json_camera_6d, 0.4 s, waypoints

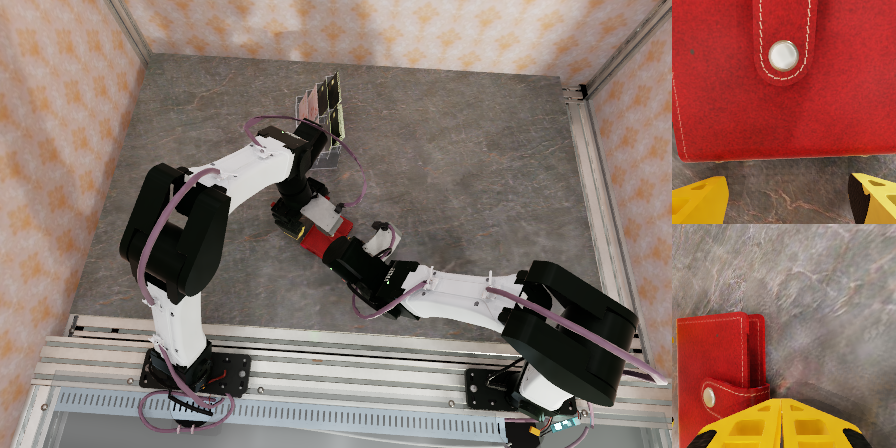R 31 53 799, -21 -31 93, 69 63 36, 0. L -62 -12 817, 15 47 87, -55 77 -33, 61. Camera 780, 1 -37 -93
{"right": {"position": [0.031, 0.053, 0.799], "rotation": [0.696, -0.714, -0.077, 0.687, 0.630, 0.362], "gripper": 0.000}, "left": {"position": [-0.062, -0.012, 0.817], "rotation": [0.822, 0.428, -0.375, -0.549, 0.770, -0.326], "gripper": 0.061}}

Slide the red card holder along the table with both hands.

{"right": {"position": [0.031, 0.047, 0.801], "rotation": [0.695, -0.715, -0.074, 0.682, 0.623, 0.383], "gripper": 0.000}, "left": {"position": [-0.063, -0.006, 0.824], "rotation": [0.831, 0.412, -0.374, -0.535, 0.778, -0.329], "gripper": 0.062}}
